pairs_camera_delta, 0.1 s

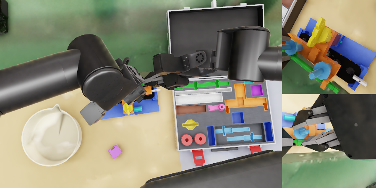R 25 -39 786, -70 20 69, -14 -98 15, 0. L -13 -18 773, 20 1 98, -62 -78 13, 25. Camera 904, 0 -15 -99

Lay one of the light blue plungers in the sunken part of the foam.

R: position x=+0 y=+0 z=+0 | L: position x=+1 y=+1 z=+2 rotation rx=-0.4 ry=+0.5 rz=+0.0 grip=-18
